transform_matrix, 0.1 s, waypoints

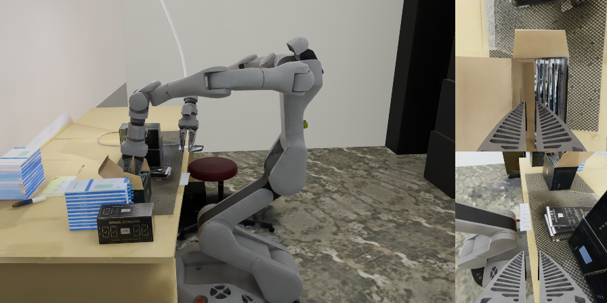R 198 -284 84, 10 63 -77, 99 -16 0, 24. L 413 134 108, 17 -1 -98, -98 4 -17, 17. Base. Camera 149 1792 823, -7 -94 -34, -100 8 0
right matrix: 0.119 0.987 0.104 0.198 0.757 -0.158 0.634 -0.284 0.643 0.003 -0.766 0.084; gripper: 0.024
left matrix: -0.039 -0.984 0.174 0.413 -0.999 0.038 -0.011 0.134 0.004 -0.175 -0.985 0.108; gripper: 0.017
base: 0.000 0.000 0.000

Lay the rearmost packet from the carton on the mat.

right matrix: 0.114 0.987 0.110 0.198 0.756 -0.158 0.635 -0.283 0.645 0.011 -0.764 0.084; gripper: 0.025
left matrix: -0.027 -0.984 0.178 0.419 -1.000 0.026 -0.008 0.134 0.003 -0.178 -0.984 0.107; gripper: 0.016
